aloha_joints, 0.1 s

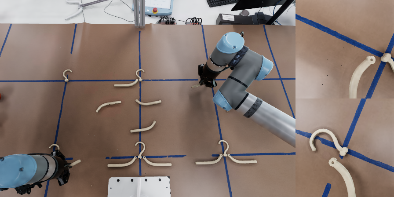R joints 48 -64 87 -80 121 120, 554 -333 54, 0 0 -100, -93 -37 0, 11. L joints -8 -87 -125 -104 -95 161, 175 297 53, 0 0 -100, 92 40 0, 11. Camera 190 -22 798, 36 -3 -93, -3 -100 2
[-0.135, -1.513, -2.183, -1.823, -1.658, 2.809, 0.13, 0.840, -1.111, 1.515, -1.403, 2.103, 2.088, 0.12]

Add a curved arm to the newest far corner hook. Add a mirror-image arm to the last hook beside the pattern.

[-0.127, -1.506, -2.177, -1.835, -1.653, 2.992, 0.01, 0.840, -1.099, 1.499, -1.399, 2.104, 2.230, 0.00]
